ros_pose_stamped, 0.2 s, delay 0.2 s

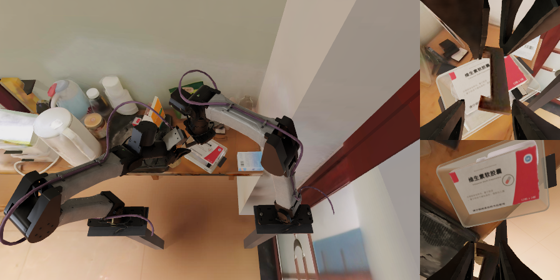R 244 5 187, 10 5 -99, -78 -61 -11, 22. L 224 57 165, 37 -77 -52, -91 -42 -1, 40. Camera -184 -23 922, 50 -1 -87, -1 -100 1
right_pose: {position: {x: 0.2444, y: 0.0053, z: 0.1866}, orientation: {x: -0.897, y: 0.438, z: -0.031, w: 0.045}}
right_gripper: {position: 0.0216}
left_pose: {position: {x: 0.2238, y: 0.0573, z: 0.1646}, orientation: {x: 0.732, y: -0.472, z: 0.417, w: 0.259}}
left_gripper: {position: 0.0403}

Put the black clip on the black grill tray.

right_gripper: {position: 0.0000}
left_pose: {position: {x: 0.2256, y: 0.0523, z: 0.1797}, orientation: {x: 0.726, y: -0.470, z: 0.428, w: 0.264}}
left_gripper: {position: 0.0397}
